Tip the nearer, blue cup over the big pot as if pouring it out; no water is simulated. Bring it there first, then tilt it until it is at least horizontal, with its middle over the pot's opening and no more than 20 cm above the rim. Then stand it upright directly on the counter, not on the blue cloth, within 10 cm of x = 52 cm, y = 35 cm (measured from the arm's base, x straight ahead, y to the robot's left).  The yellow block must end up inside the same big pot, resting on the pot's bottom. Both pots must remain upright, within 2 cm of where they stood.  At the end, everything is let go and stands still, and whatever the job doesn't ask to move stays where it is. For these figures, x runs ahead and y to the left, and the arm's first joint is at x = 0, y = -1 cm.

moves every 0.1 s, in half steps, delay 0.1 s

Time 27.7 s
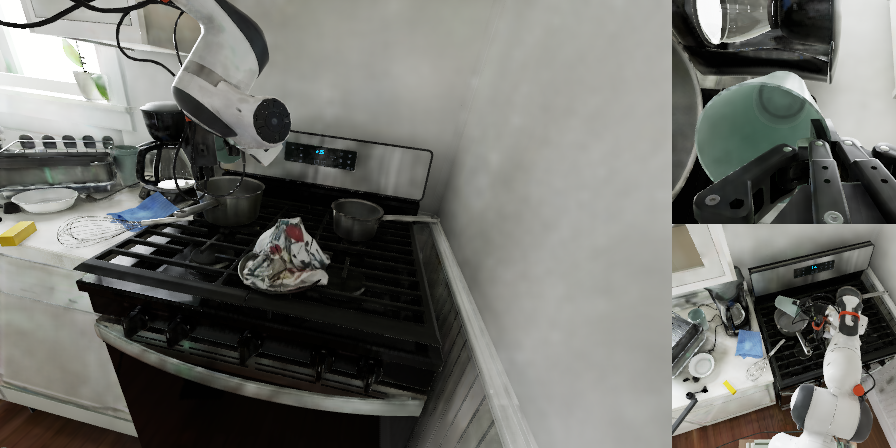C526 R425530437446526580485404522004e382468306

R488498505451502473496
R493502507451502473496
R493504509451502473496
R495504513451502473496
R495506515453502472496
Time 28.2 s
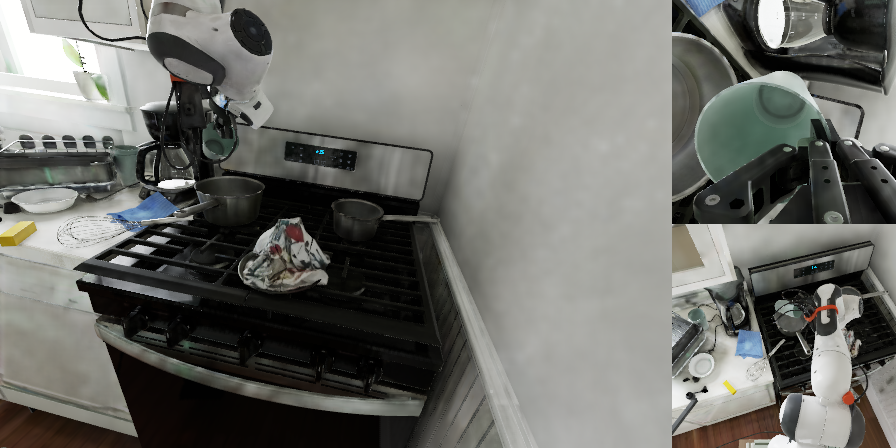C526 R422529437454555570470417546004e374465305

R497508514453502472496
R498510516453502472496
R498512516453502472496
R500516520453502472496
R500520520453502472496
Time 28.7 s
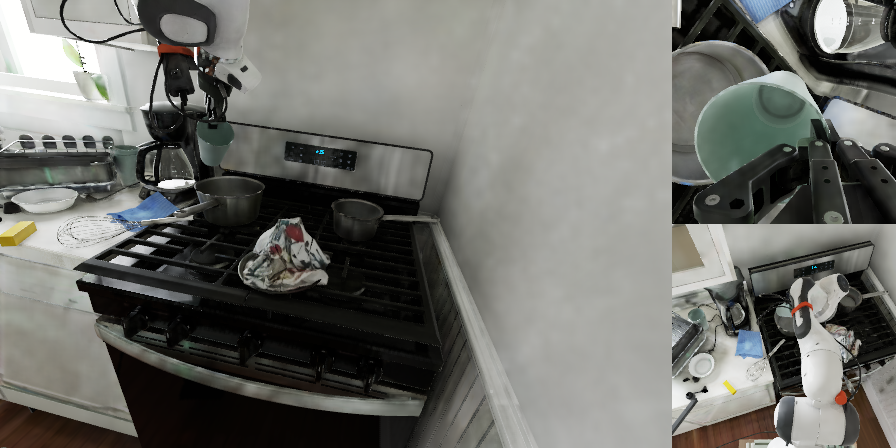C526 R418529438467580550456440567004e371465307

R500524520451502475496
R502526516451502475496
R501528514449502475496
R482530506449504473496
R464530499449508473496
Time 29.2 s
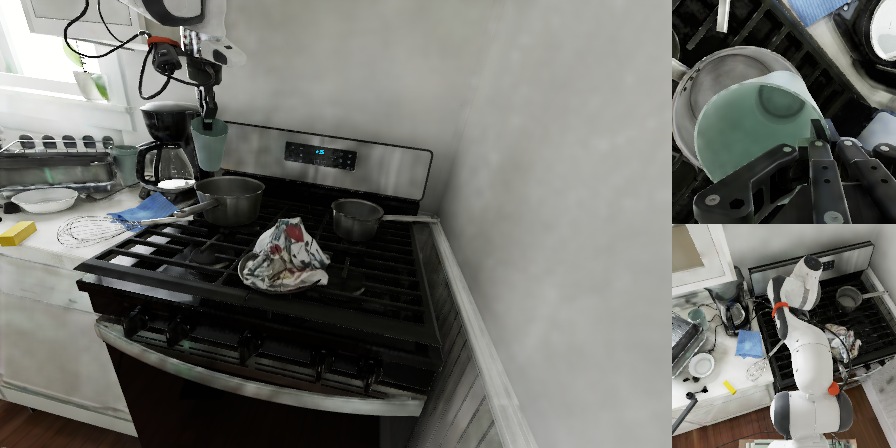C526 R414532439484595526447469579004e372467313

R445528491458510478496
R434522482464512481496
R433520474470514485496
R461514476477512488496
R461514470479512488496
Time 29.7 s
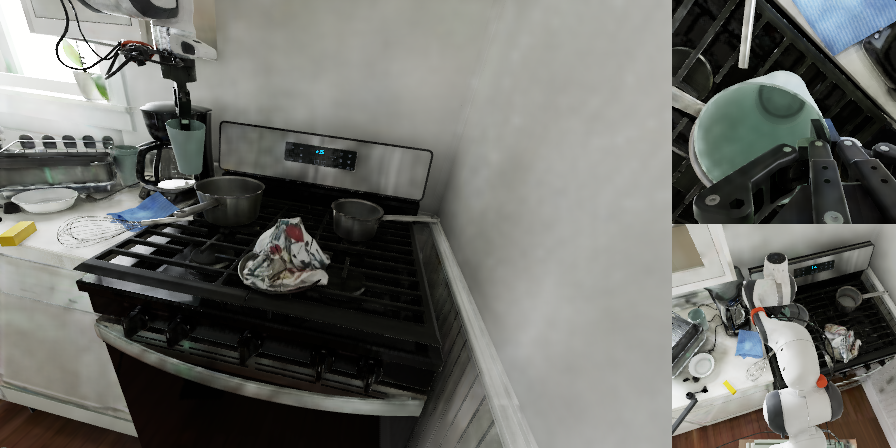C526 R399536439496600507448492585004e369469318

R454514464479514488496
R440516458479516488496
R452514462483512490496
R448518463483512490496
R446522465483514490496
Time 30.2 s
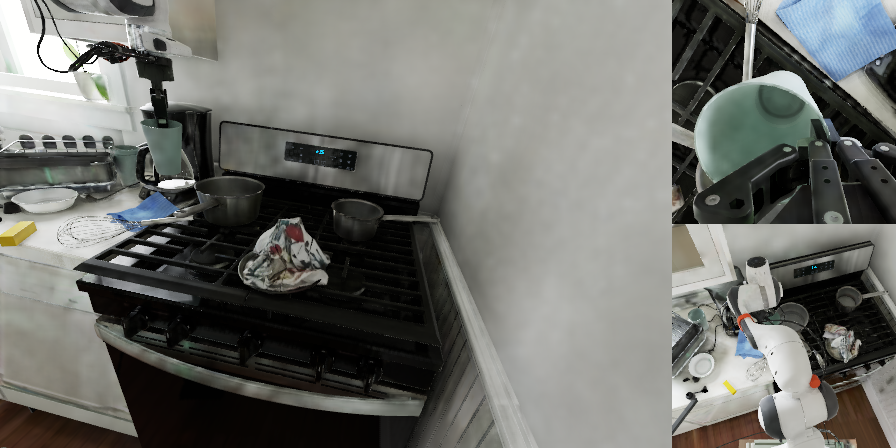C526 R386537436499600499453500588004e365468319

R438528464483514488496
R455524470485512489496
R453526474487512489496
R450530479489514491496
R442534481489516491496
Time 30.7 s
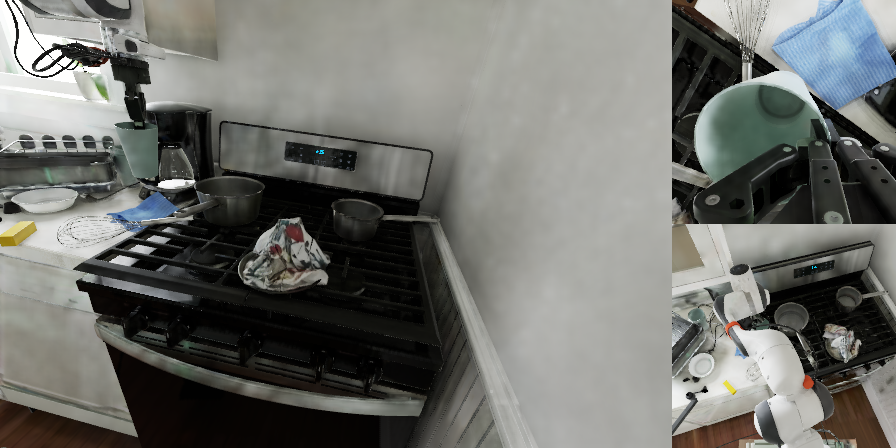C526 R373541434501600494459506591004e362468318

R458528484489512491496
R455532490491512491496
R453536496493514493496
R442544504493516493496
R458540506495512492496
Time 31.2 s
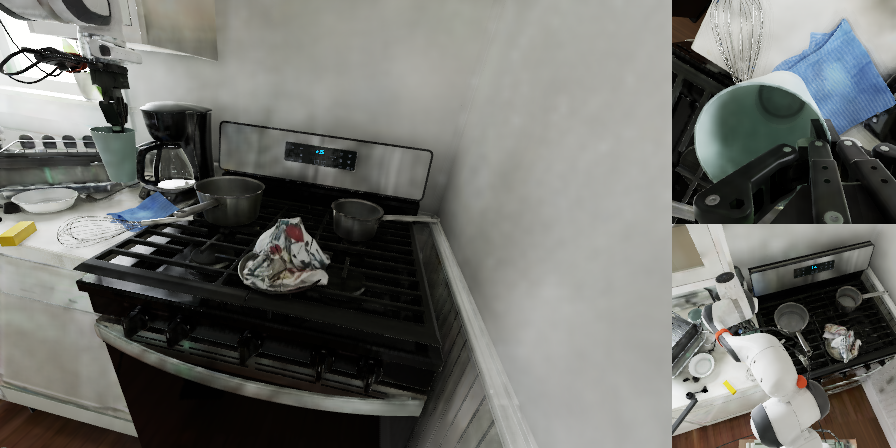C526 R360545432502600491465509593004e359468319

R455544512497512494496
R451546517497512494496
R441550518497514494496
R457542516497512494496
R453544517497512494496
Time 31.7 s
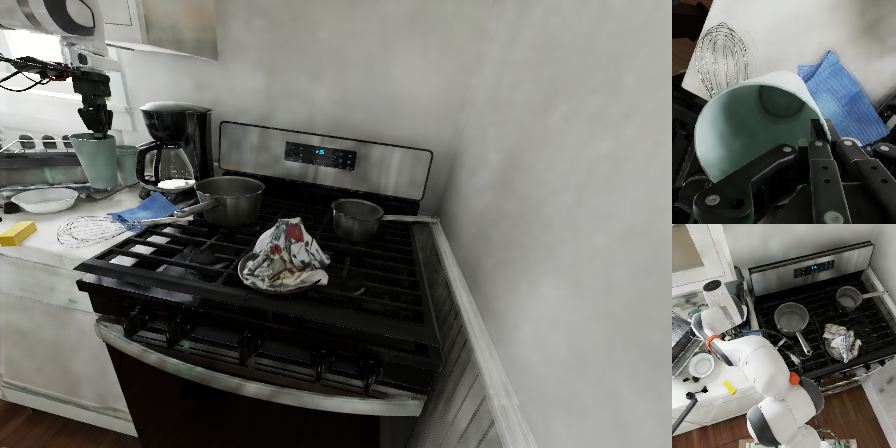C526 R345552433501599490472510595004e357469322

R451548517499514494496
R442554520499514494496
R457546516497512494496
R461556516497512494496
R466566517497512494496
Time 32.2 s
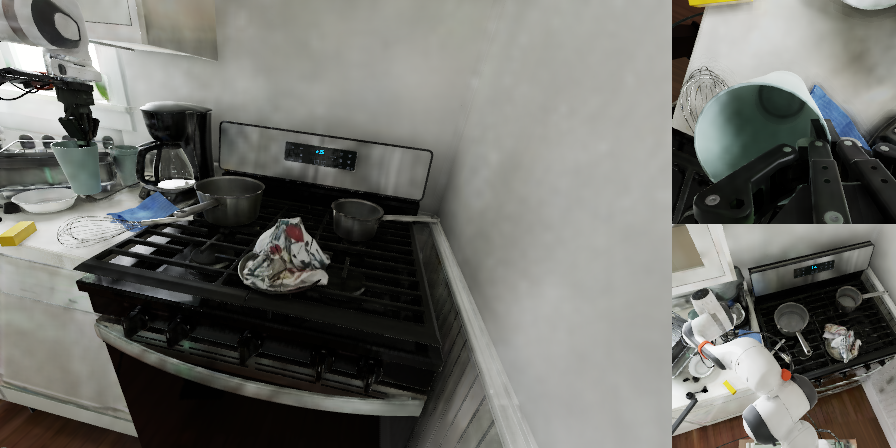C526 R334558435501599489477510597004e355471325

R462578520499512494496
R473566517499510494496
R481568514497508494496
R493562511497508494496
R499560510499508494496
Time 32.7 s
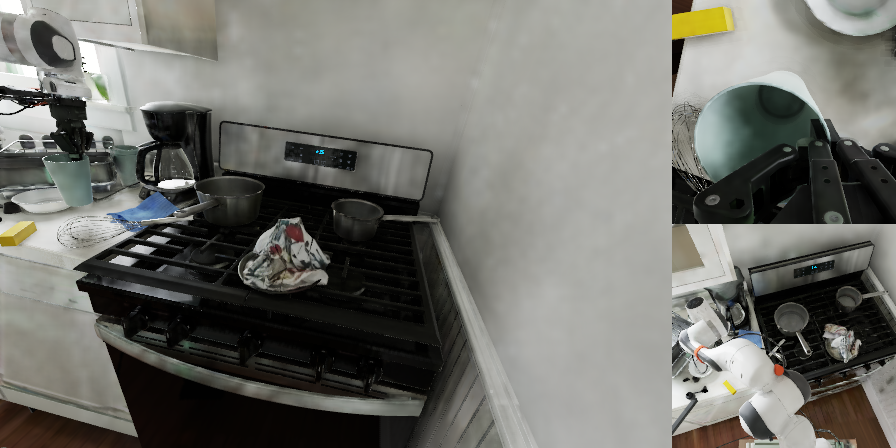C526 R326568436500599489483511598004e353473329

R501556510499506494496
R503550508499506494496
R505538508499504494496
R509534507499502494496
R513532507499502494496
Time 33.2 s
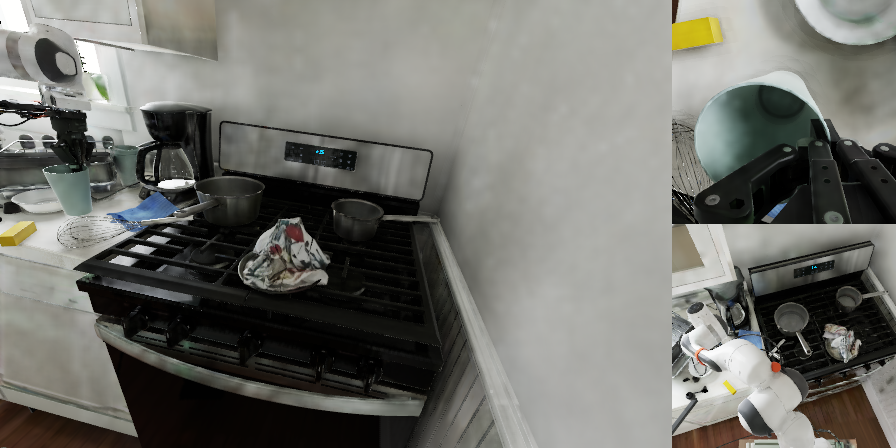C526 R323575437500599489485511598004e353475332

R513532507499502494496
R515534507499502494496
R515534507499502494496
R515534507499502494496
R515528507499502494496
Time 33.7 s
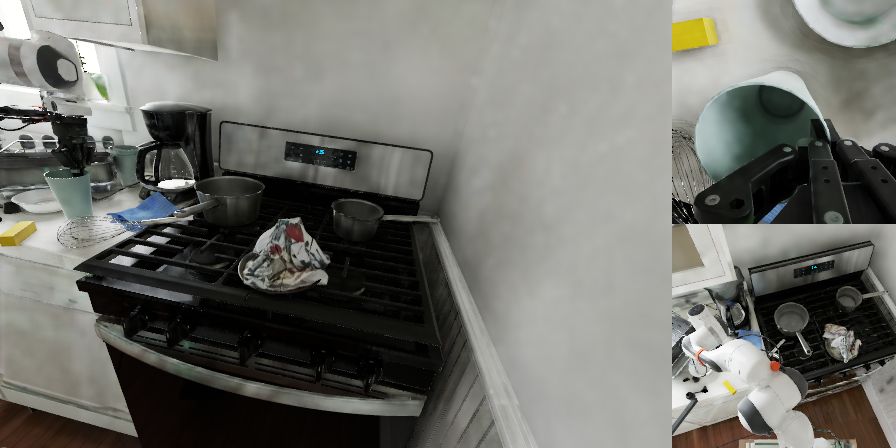C526 R323579437500599489485511598004e353476333

R515522507499502494496
R517516506499502494496
R517514506499502494496
R513514505
R507510505
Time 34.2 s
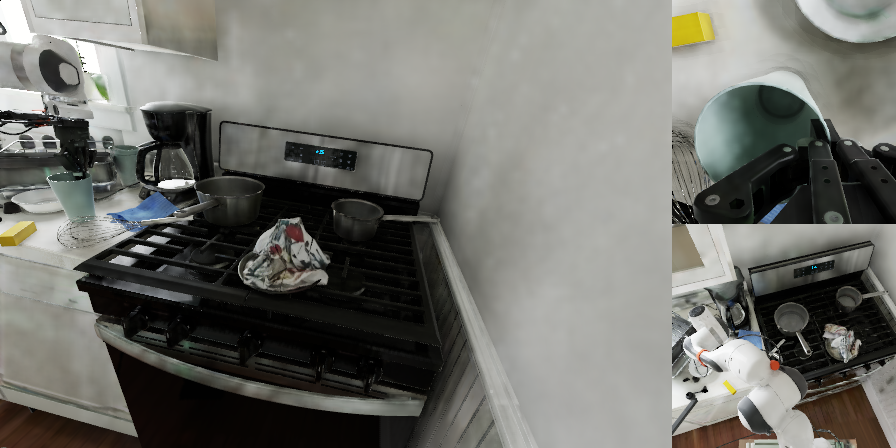C526 R324580437501599489486511598004e353476333

R504508504
R504508504
R502508504
R502508504
R502508502
R502508502
R502508502
R502508502
R502508502
R502508502
R500508500
R500508500
R502508500498500500540
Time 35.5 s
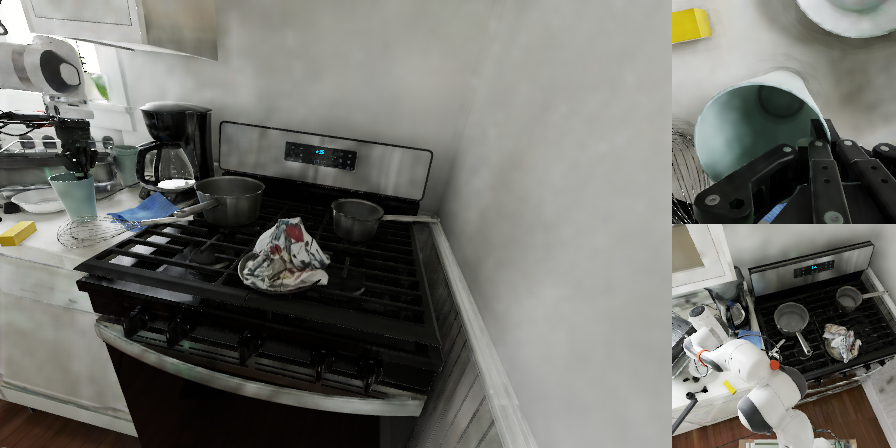C526 R325580437502599490486511598004e353477334

R500508500498500500540
R500506500498500500540
R496498502500500500532
R494486503502500500523
R494482503502500500514
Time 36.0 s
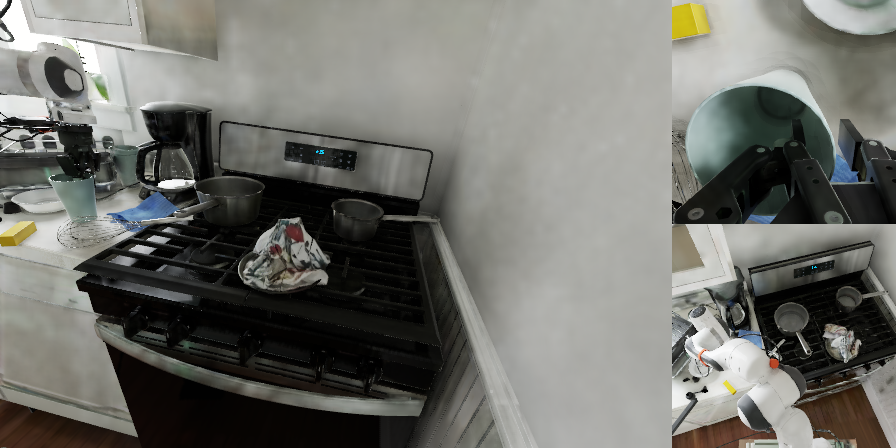C526 R326583437503599488486512598037e354478335

R496486498500500500505
R499490494
R501494492
R503496490
R503496490
R503496490
R501498492
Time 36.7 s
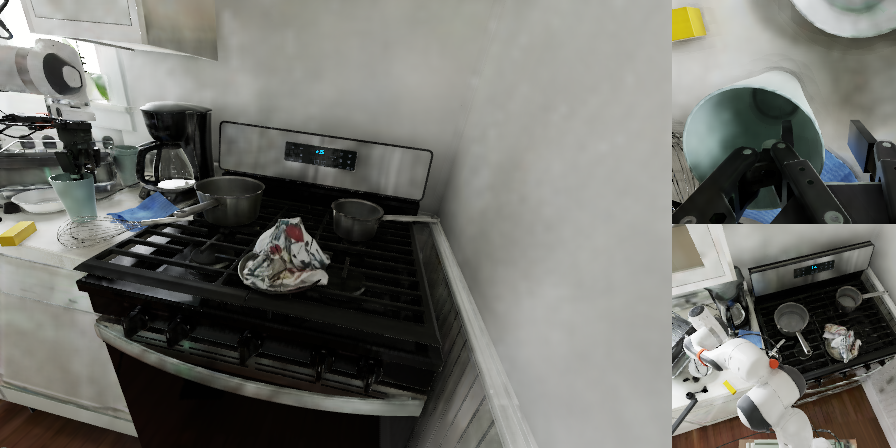C526 R325582438502599489486511598046e353478335

R501498494
R500478496500502500500
R500458498502502500500
R501432492504498500500
R503414488506492501500
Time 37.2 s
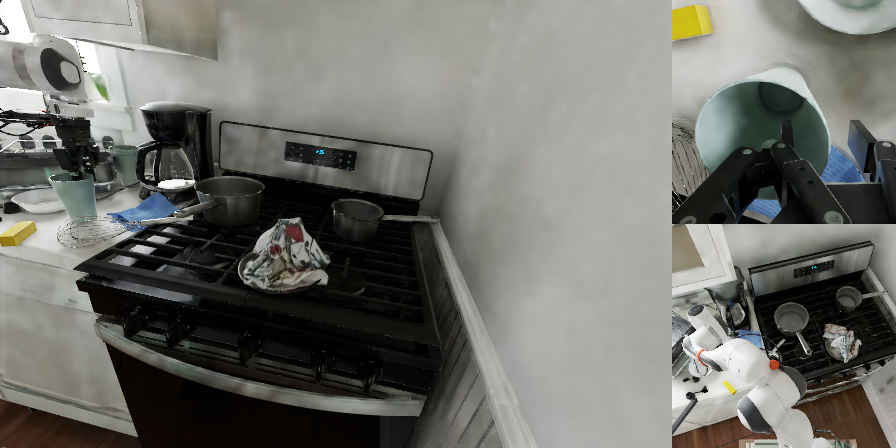C526 R326578437504599489486511598046e353476333

R512432463507478505500
R522458438507462509500
R534486414507452511500
R543500403509448513500
R545506401511446515500
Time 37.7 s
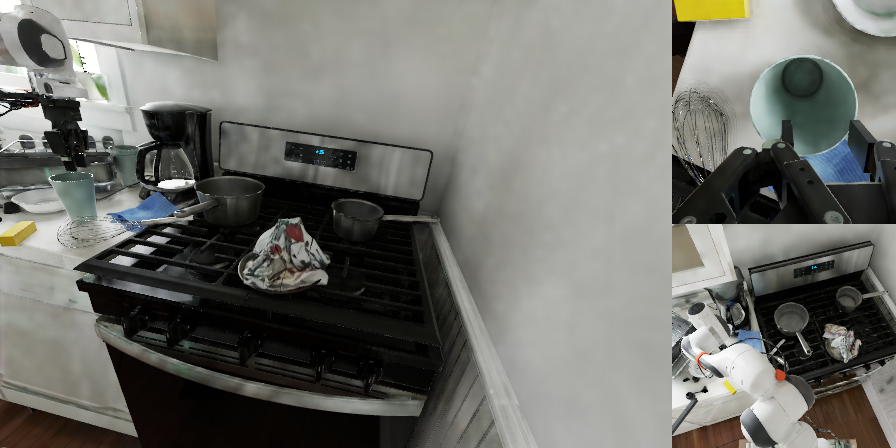C526 R328567430502600492470509595046e353469322

R545506399513444515500
R543504401513444515500
R541502402515444513500
R536504412517446510500
R528506419517446508500
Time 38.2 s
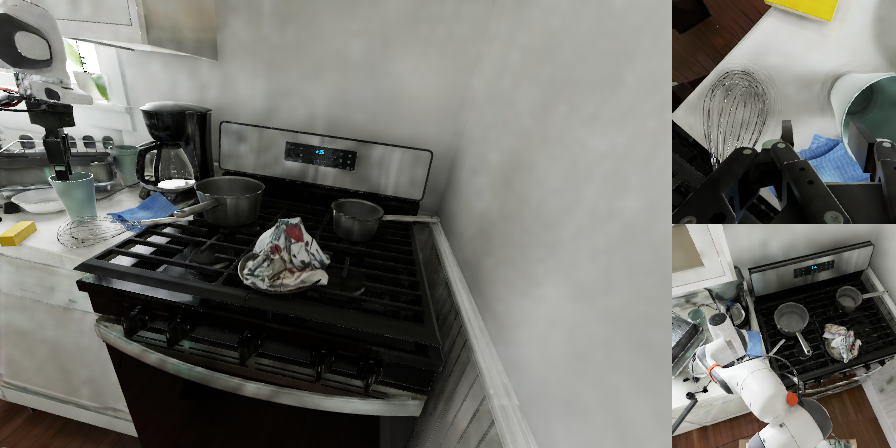C526 R336568411494600495438501578046e352462302

R516512434519444506500
R503518447518444504500
R486524463518444500500
R471528475518444498500
R460532484518444498500
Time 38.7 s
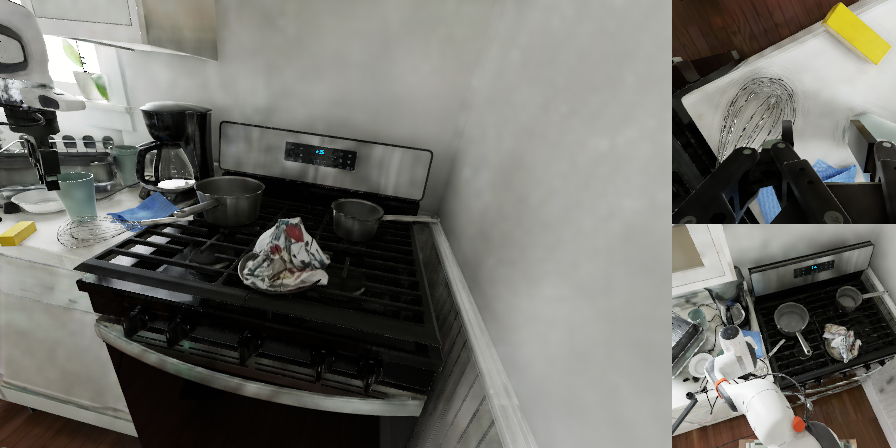C526 R336570400493600499415495553046e349460290

R453534490518444496500
R451534493520444496500
R451532495520444496500
R451532495520442494500
R453530494518442494500
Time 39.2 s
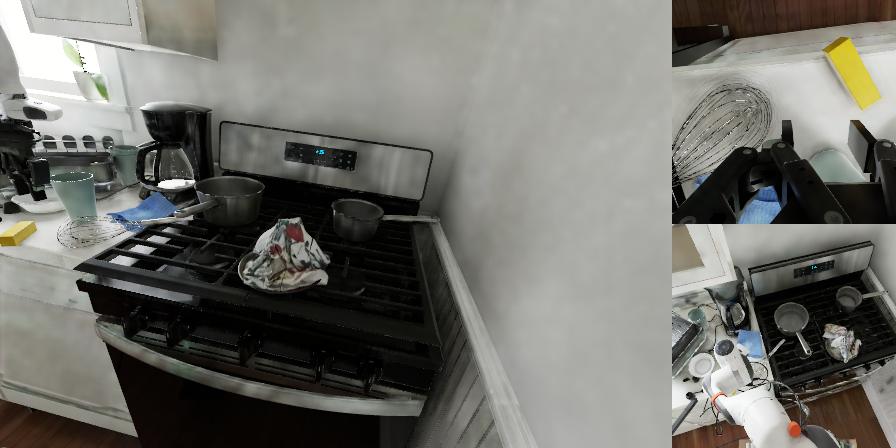C526 R327577397494600504403494522046e348460287

R453530494518442494500
R457528496518446494500
R468522501516458494500
R472520503516462494500
R476516504514466495500
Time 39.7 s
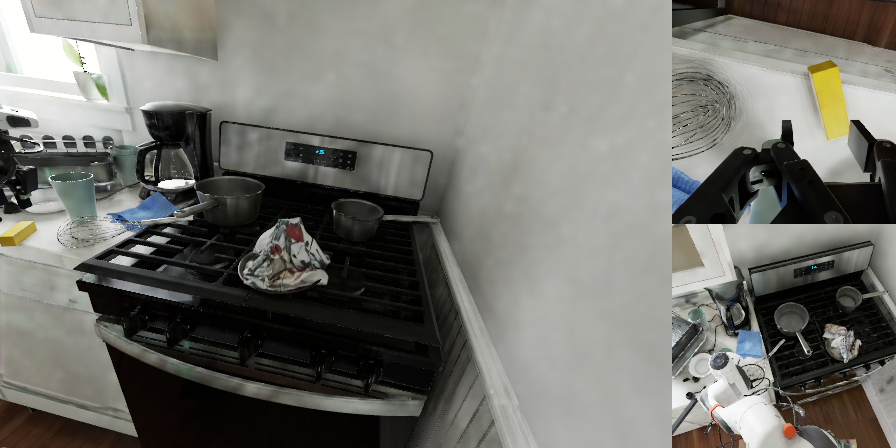C526 R320581394495600508400495495046e347460287

R478516506514468495500
R481514508512470495500
R485512510512476497500
R485512510512478497500
R483512510512478497500
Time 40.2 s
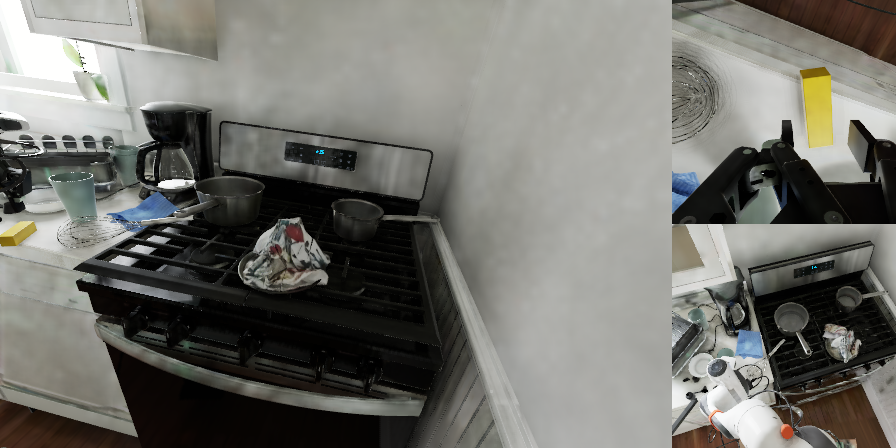C526 R317583393495599511402497481046e347460286

R481514508510476497500
R483512510510478497500
R487510511508482497500
R491508513508488497500
R493506515508490499500
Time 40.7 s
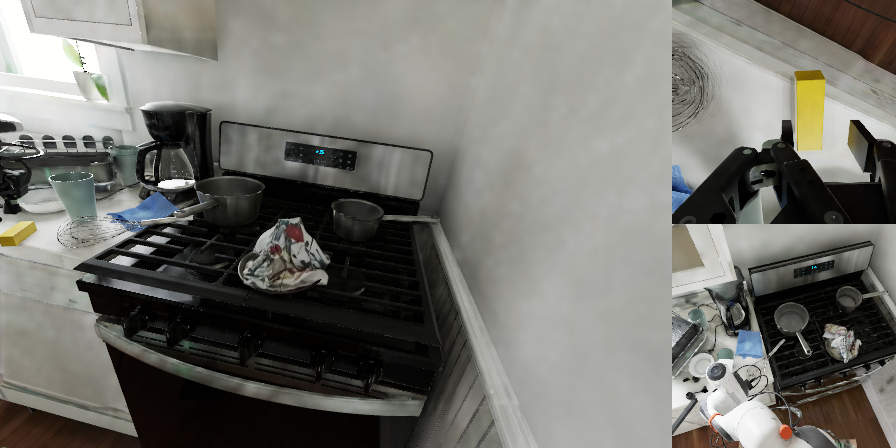C526 R315585392495599512404498472046e347460286

R493506515508492499500
R493506515508492499500
R495506511506494499500
R497504508
R501502506
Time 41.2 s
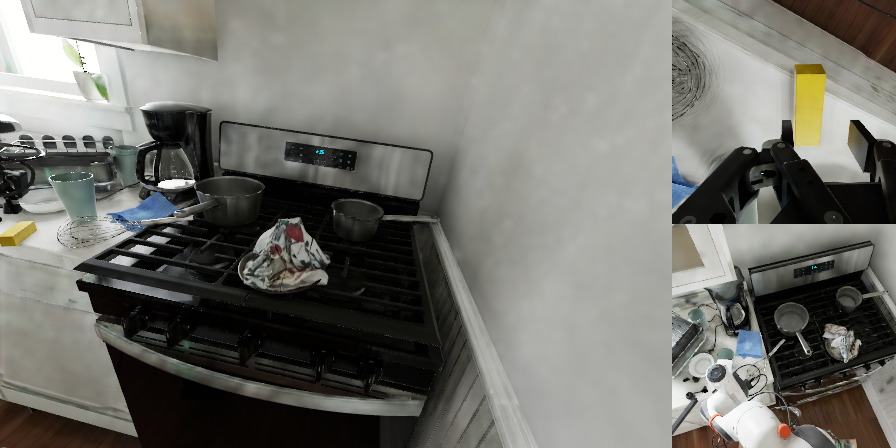C526 R314585393494599515405500469046e347460287

R502500504
hold
hold
hold
hold
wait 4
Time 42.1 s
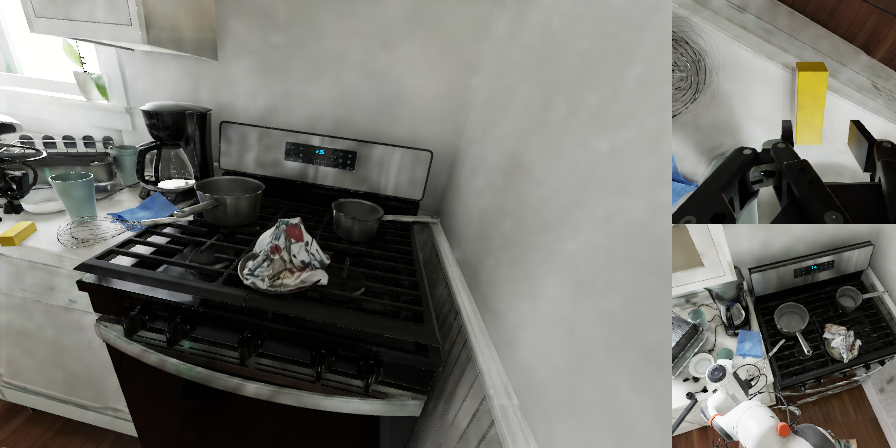C526 R314586394494599516405500469046e347460288

hold
R498516504
R499532510
R499552512
R499564512
R497564510
R495558509
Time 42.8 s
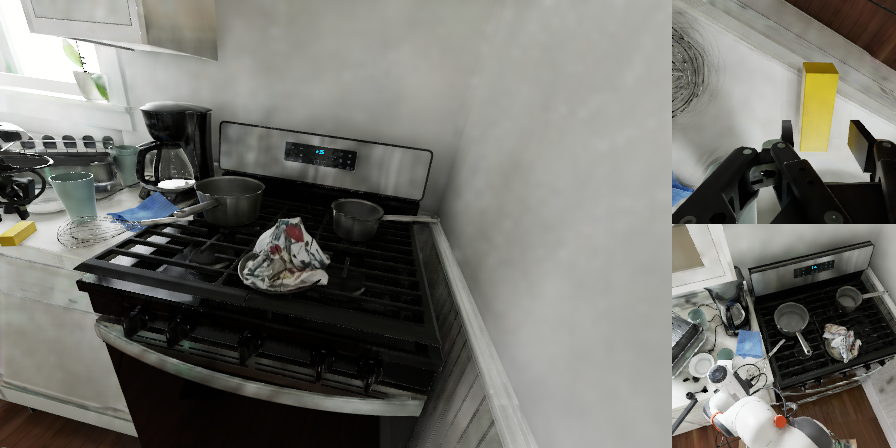C526 R315592396495599516406501467046e347461294

R495540507
R494532505
R494524505
R494522505
R494524505
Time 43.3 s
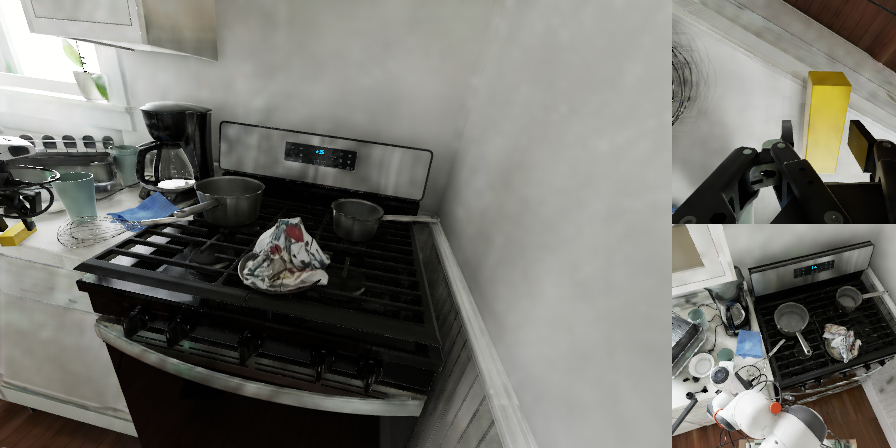C526 R314598396495599516406500467046e347462300

R494524505
R494526505
R494522505
R496516504
R496510504
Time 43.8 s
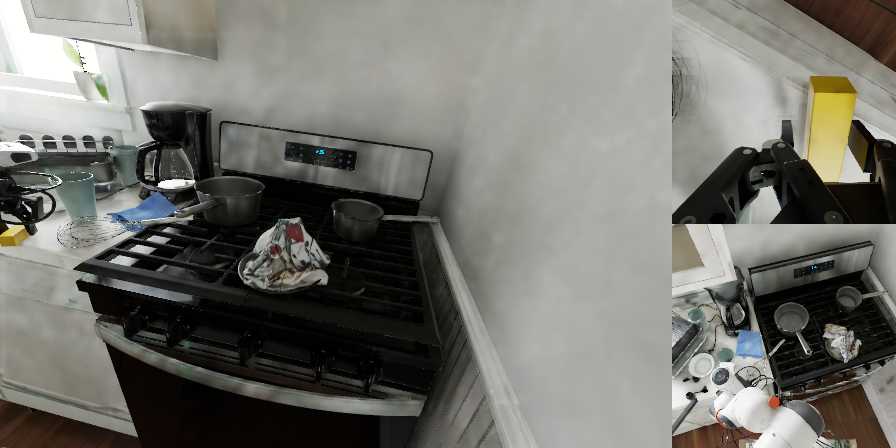C526 R314601397495599516406500467046e348462304

R496504504
R496502504
R496502504
R496502502
R496504502
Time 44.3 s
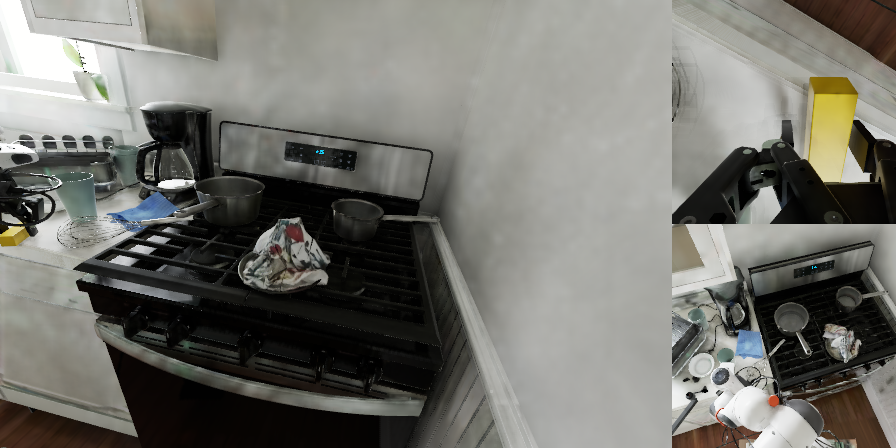C526 R314602397495599516405500468046e348462304

hold
hold
hold
hold
hold
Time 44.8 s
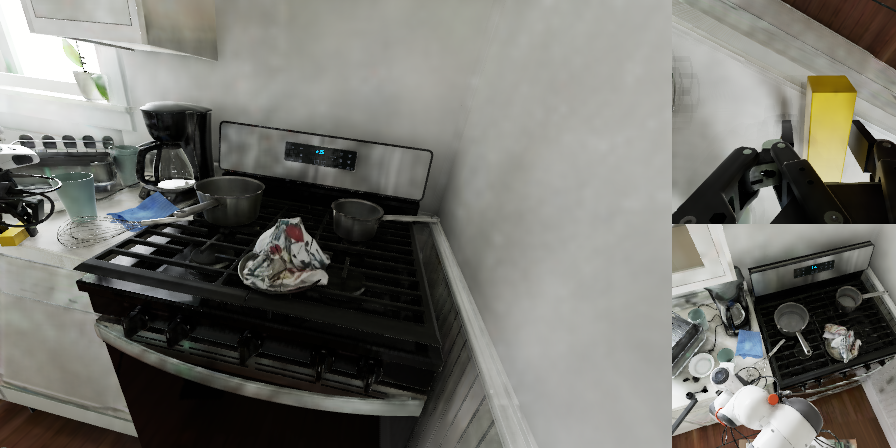C526 R314602397494599516405500469046e348463305

hold
R500498498500500500460
R500498498500500500460
R500498498500500500460
R500498498500500500466
R500498498500500500472
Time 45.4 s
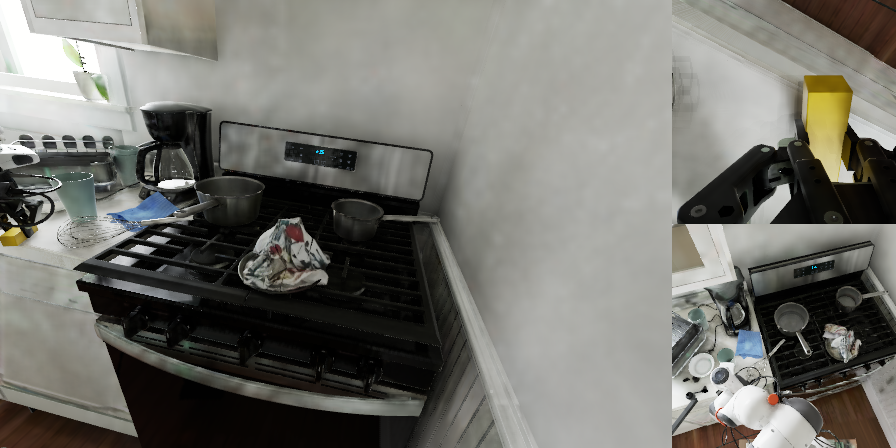C526 R314602397494599516405500469027e348463305

R500498498500500500472
R500498498500500500472
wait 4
R502476498
R502452498
R514410499
R526376498
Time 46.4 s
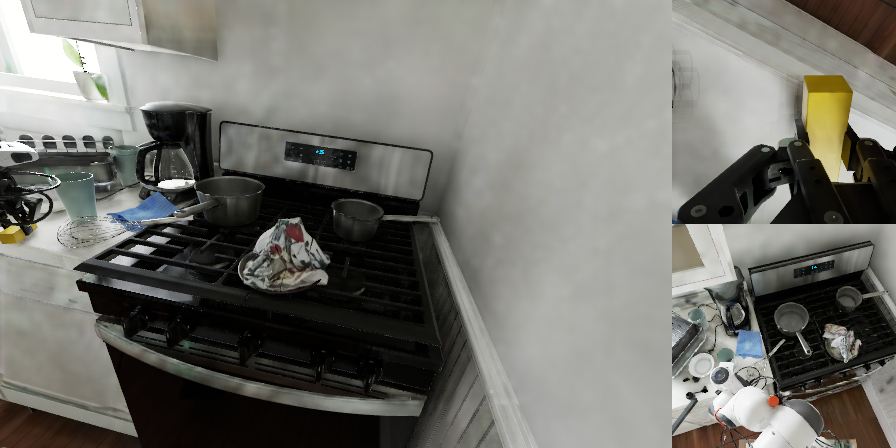C526 R313599398494598517405499470027e348462301

R559366506
R588370512
R598398515
R598426515
R590446515496496500490
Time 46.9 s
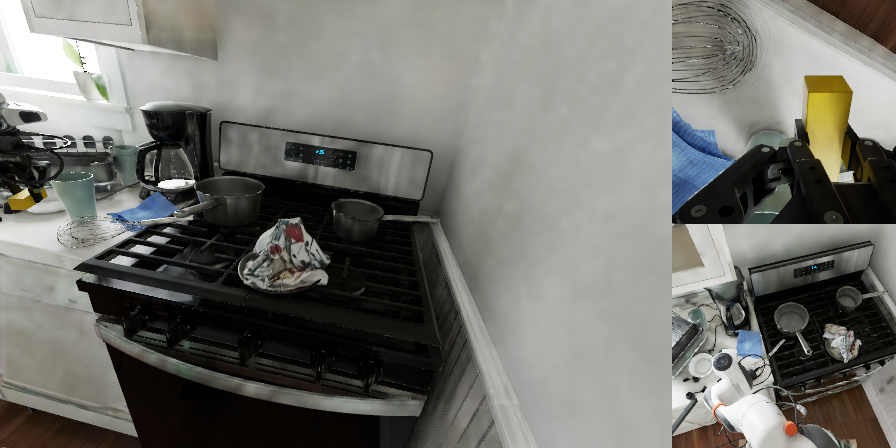C526 R325578401495598518405500470027e348460287

R565468510494496501490
R565470512494496501490
R570468515494496501490
R580462520494496501490
R568468516
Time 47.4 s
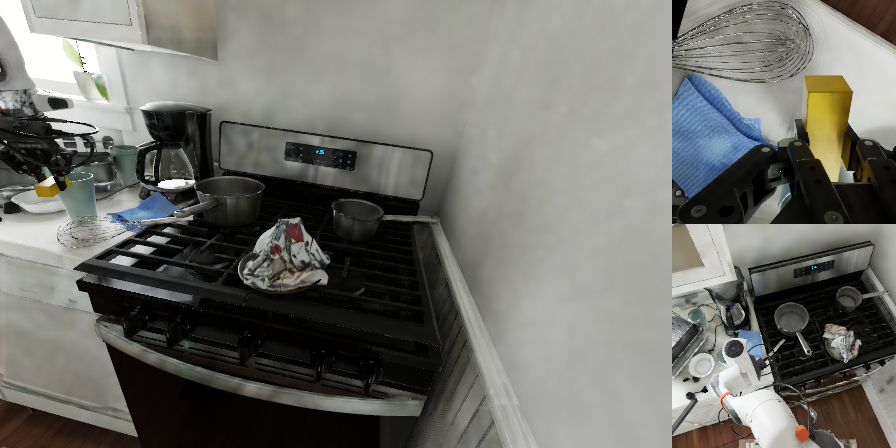C526 R340570405495598518405501470027e350460284

R570470517
R574472519
R585470522
R570478519
R575484523494496501490
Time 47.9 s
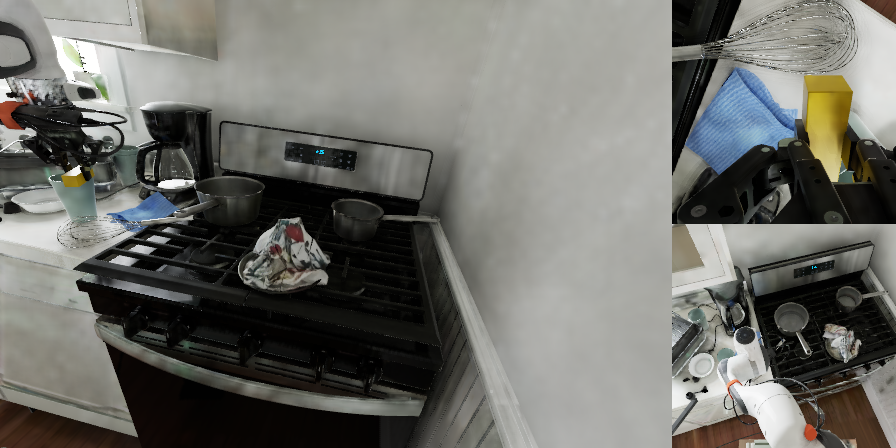C526 R351564409495598518405500470027e351460285

R577488527494496501490
R589488532494496501490
R573492527494496499490
R577496531494496499490
R579498533494496499490
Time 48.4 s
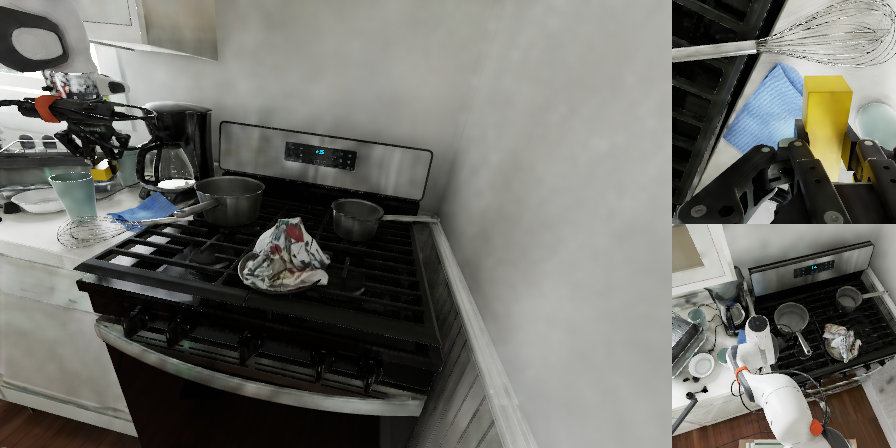C526 R364560413494598519404500470027e353460288

R592498535492496499490
R579500529492496499490
R581502532492496499490
R584502536494496499490
R594502539494496499490
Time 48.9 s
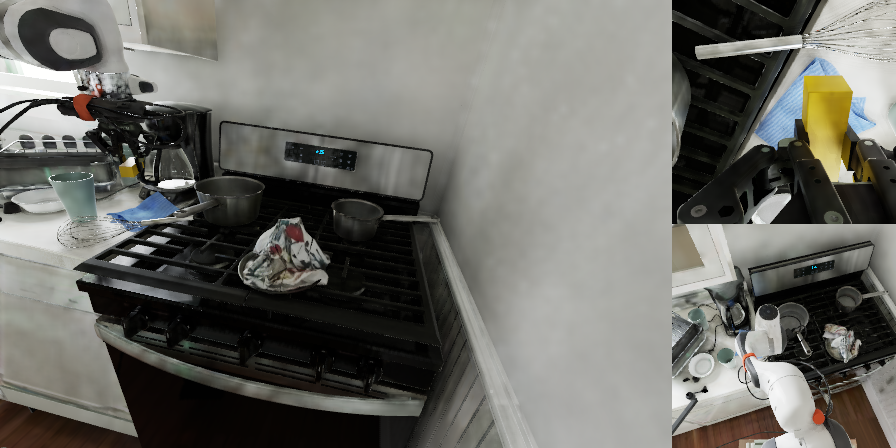C526 R377559418494598519404500471027e356460294

R578504533492496499490
R582506534492494499490
R584508538492494501490
R593506543494494501490
R578508535494496501490
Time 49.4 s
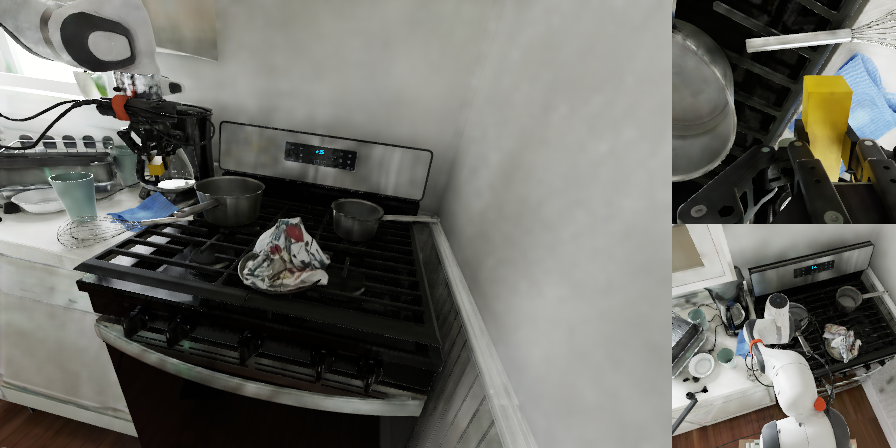C526 R391557424495598519404501470027e360462301

R578510539494496501490
R578510541494496503490
R587510546494496503490
R572510537494496503490
R576512541494496505490
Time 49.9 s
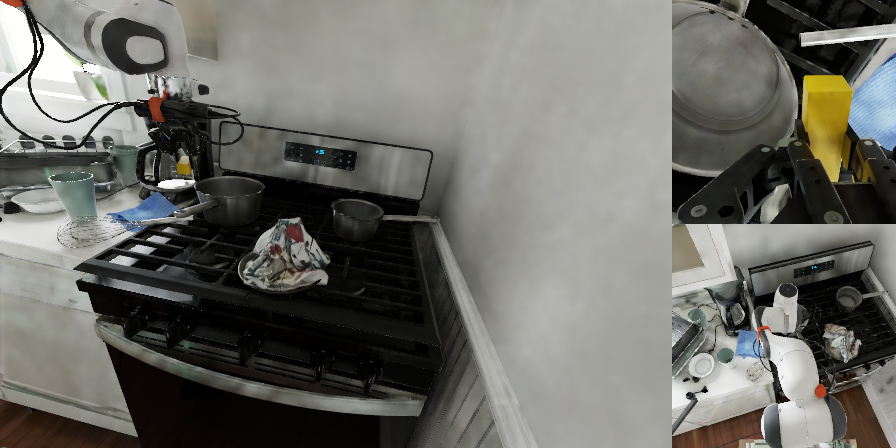C526 R404557431496598518404502471027e364465310

R572512541494496505490
R570512541494496505490
R566512538496496504490
R551514531496496504490
R543512526496496504490
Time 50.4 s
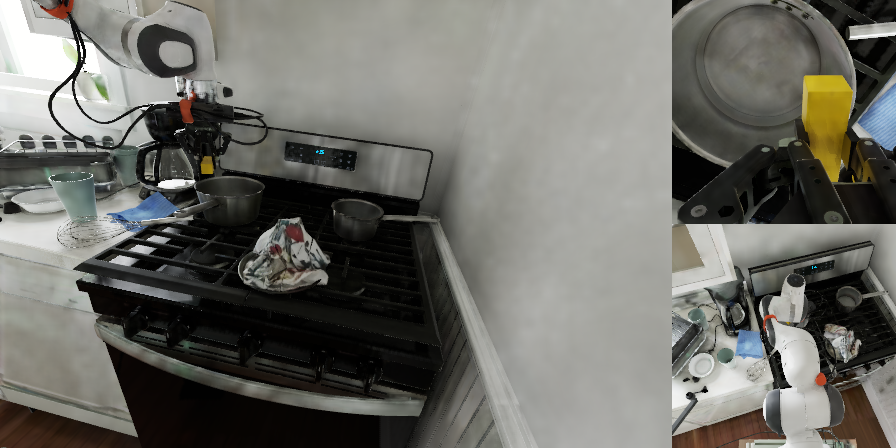C526 R417557437497598518404502471027e369469318

R536512521496496504490
R534510519497496506490
R532512515497496506490
R529512513497496506490
R529512511496496504490
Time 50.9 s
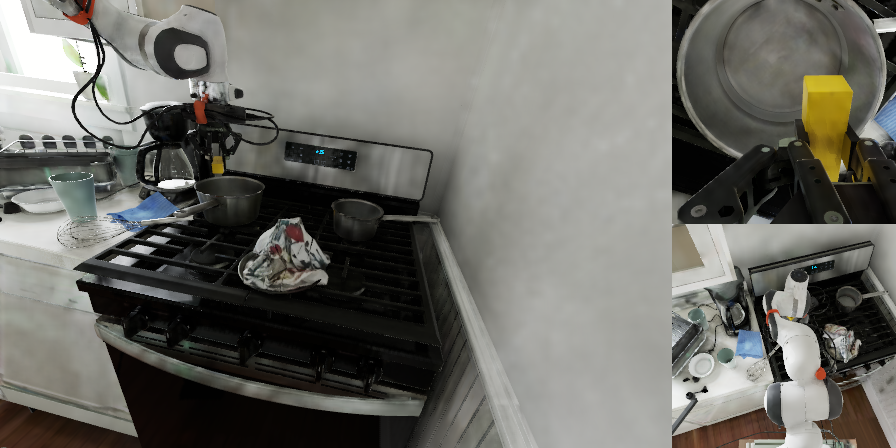C526 R421557440497598518404502471027e371471322

R527512511496496504490
R525512510496496504490
R521514506496496504490
R516514502496496504490
R512514501497496506490
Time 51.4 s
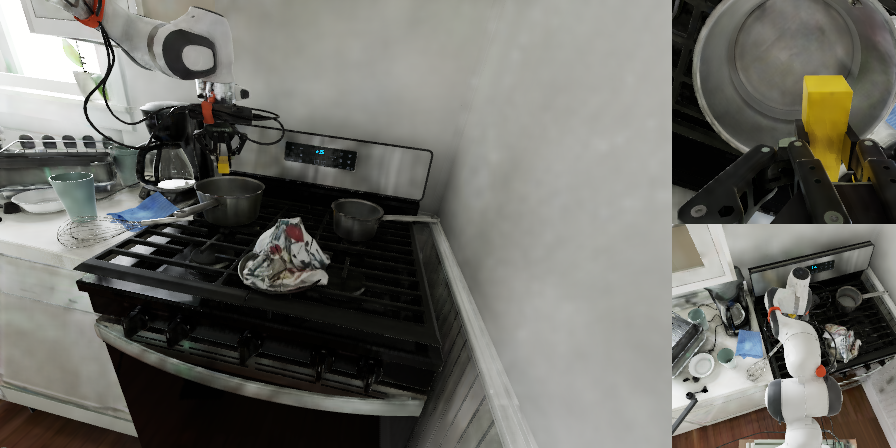C526 R424557442497598518405502470027e373473324

R510512499497496506490
R510512499497496506490
R510512501
R506508501
R500504504
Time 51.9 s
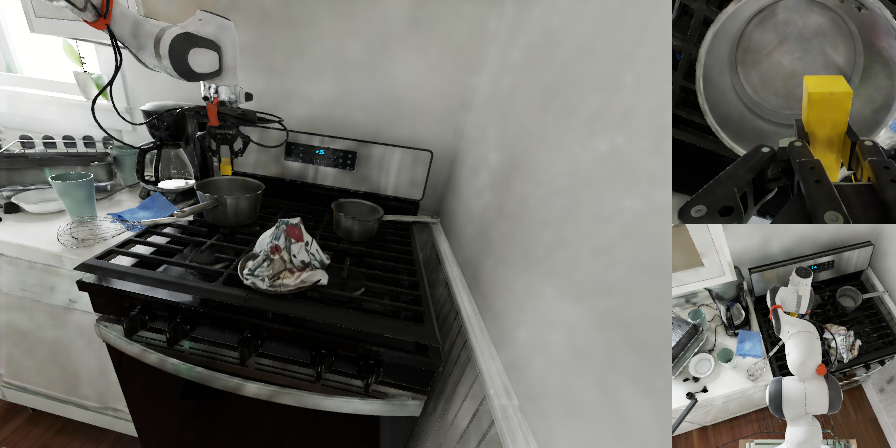C526 R426558442495598516405500469027e374474325

R494500503
R494498503
R496498498
hold
hold
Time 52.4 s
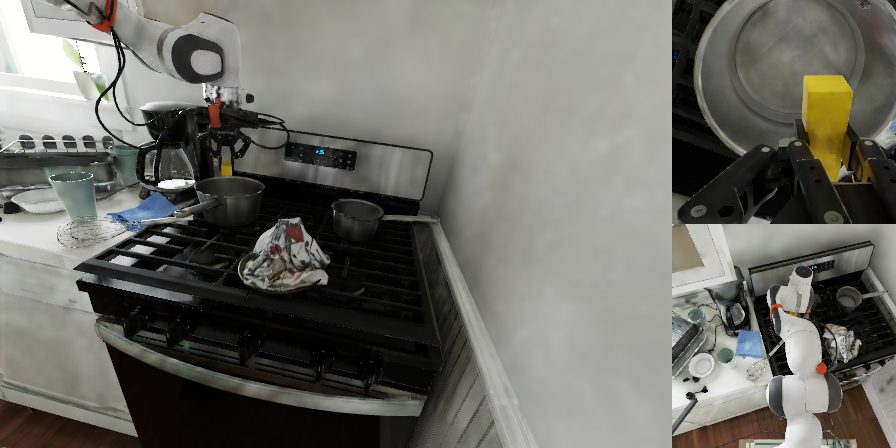C526 R426559442494598516405499468027e375475326

hold
hold
hold
R498500498
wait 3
R502522498
R506546497
R510574499500502498490
R517594504
R519604508
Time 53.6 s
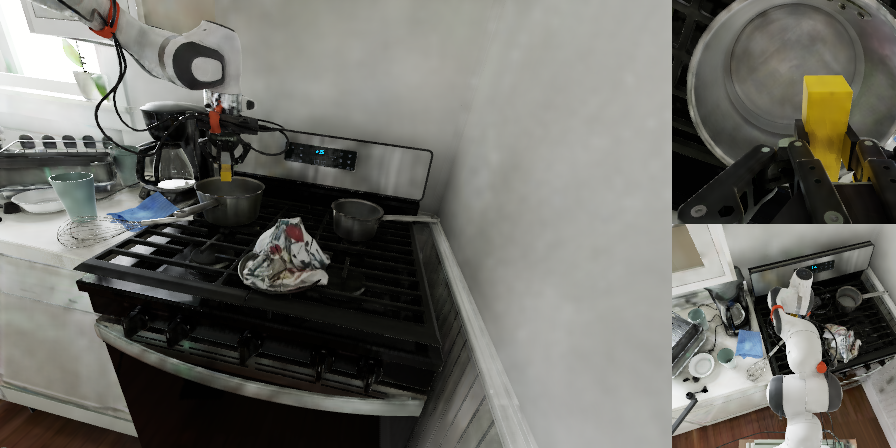C526 R426564441493599515405498469027e375475327

R517580510
R513572511
R509562513
R507558511506500497490
R507554511
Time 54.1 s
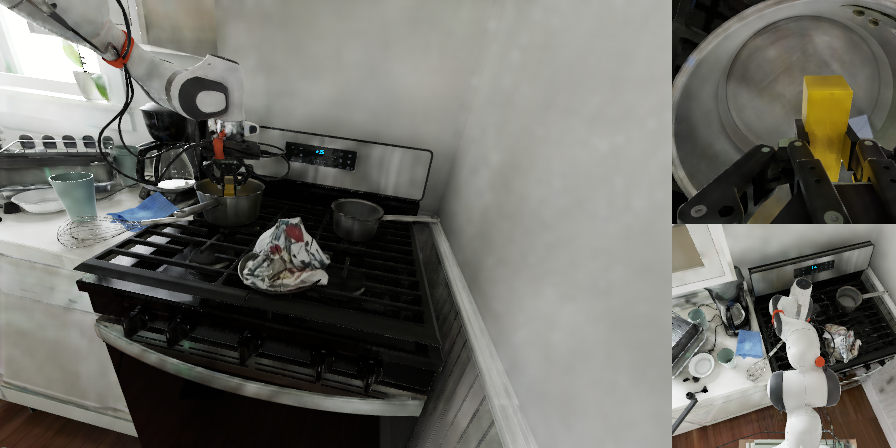C526 R427580441493599514405498470027e377478330

R507548511506498497490
R509532511506498495490
R509526511506498495490
R507524511506498495490
R507524511
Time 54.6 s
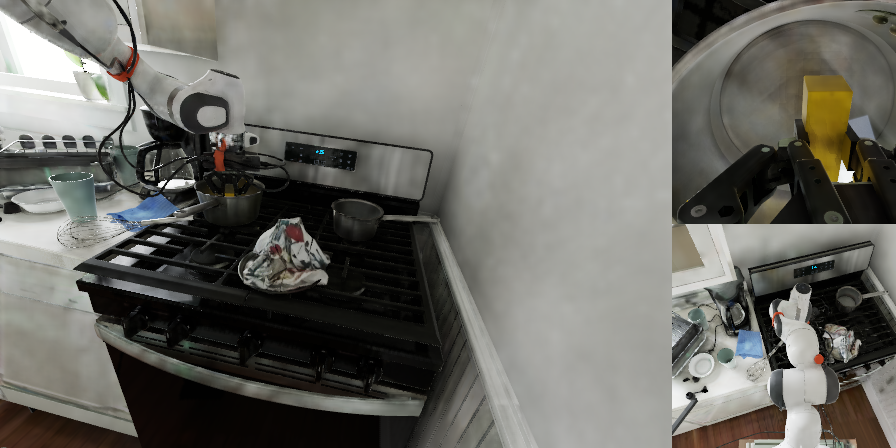C526 R427586441494599514405498470027e378480332

R507526509
R507528509
R507528509
R507524509
R507516511
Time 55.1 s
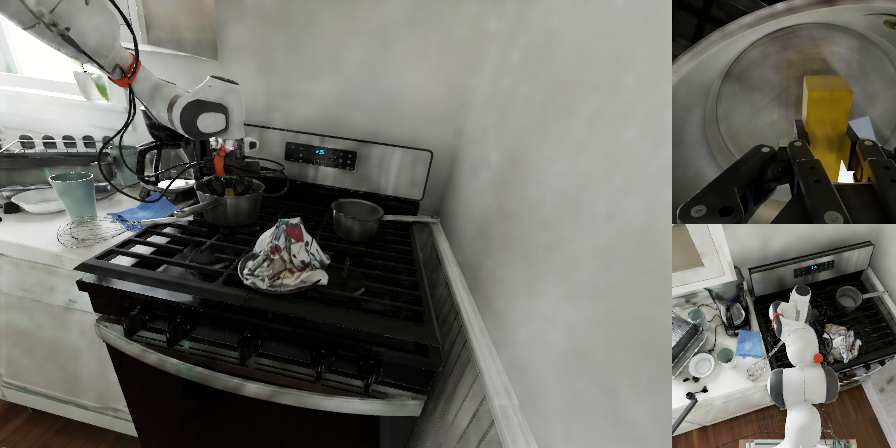C526 R427589441494599514405498470027e378481333

R507512511
R507508511
R507508511
R507508511
R507508507
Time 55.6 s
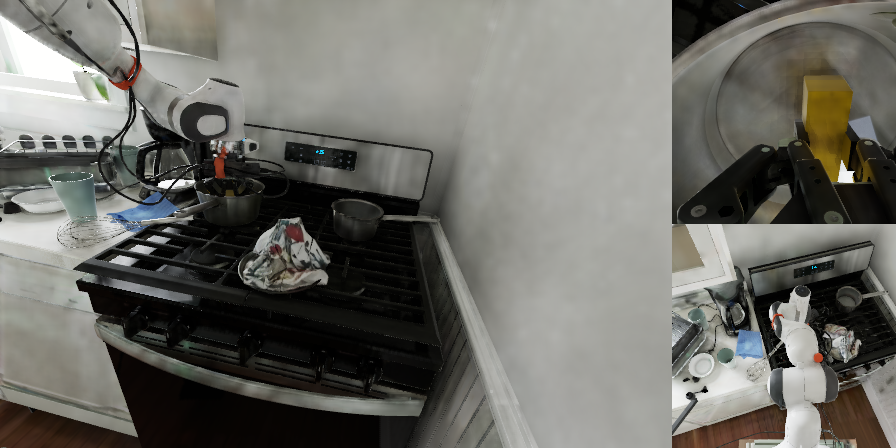C526 R427590441494599515405499470027e378481333

R504506504
hold
hold
hold
hold
